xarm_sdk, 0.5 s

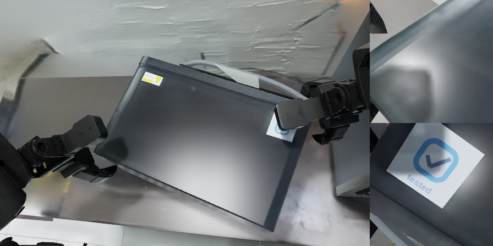R 416 46 205, 18 14 -97, 94 27 22, 83. L 319 523 211, 31 -19 -93, -85 -49 -19, 86. Camera 153 196 883, 33 19 -92, 8 -98 -18
right.set_servo_cartesian([415.8, 46.5, 204.8, 167.4, -4.8, 107.3])
right.set_gripper_position(748)
left.set_servo_cartesian([318.6, 522.8, 211.0, -168.7, -18.4, -64.0])
left.set_gripper_position(770)

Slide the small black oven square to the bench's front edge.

right.set_servo_cartesian([407.7, 41.0, 205.6, 167.7, -5.4, 105.3])
right.set_gripper_position(738)
left.set_servo_cartesian([320.9, 525.3, 214.5, -169.7, -17.2, -67.0])
left.set_gripper_position(739)
